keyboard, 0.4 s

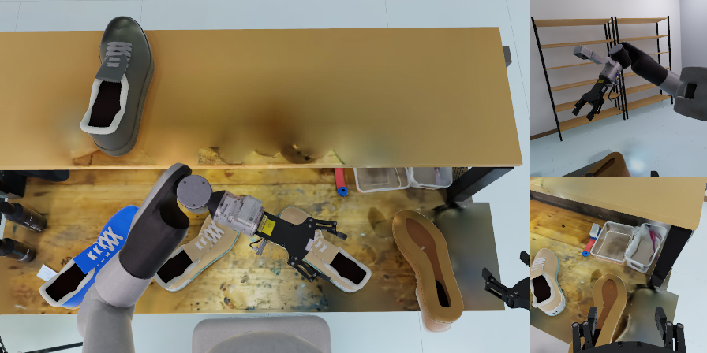R 425 844 103, -31 58 75, 93 0 38, 69. L 114 829 123, 91 8 -40, -41 10 -91, 69. Camera 1118, 0 95 31, 100 0 0

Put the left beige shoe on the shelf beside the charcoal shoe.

L> d53 f51 s38 i9 e10 j16
